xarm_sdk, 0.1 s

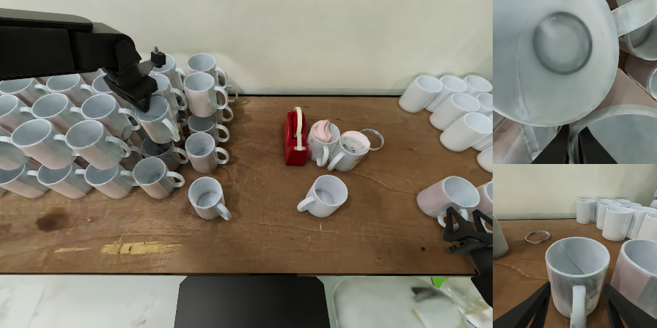R 376 -496 83, 98 -11 -16, -11 -99 0, 57. L 627 289 175, 3 5 -100, -54 -84 -6, 7. Base. Camera 217 26 593, 50 0 -87, 0 -100 0
right.set_servo_cartesian([376.0, -495.6, 83.0, 178.4, -80.9, -5.0])
right.set_gripper_position(484)
left.set_servo_cartesian([627.5, 289.2, 175.3, -176.7, -0.1, -32.9])
left.set_gripper_position(57)
base.move(0.0, 0.0, 0.0)

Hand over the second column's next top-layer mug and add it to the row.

right.set_servo_cartesian([375.3, -495.6, 82.2, 178.5, -80.9, -5.1])
right.set_gripper_position(494)
left.set_servo_cartesian([627.7, 289.0, 175.2, -176.7, -0.1, -32.9])
left.set_gripper_position(0)
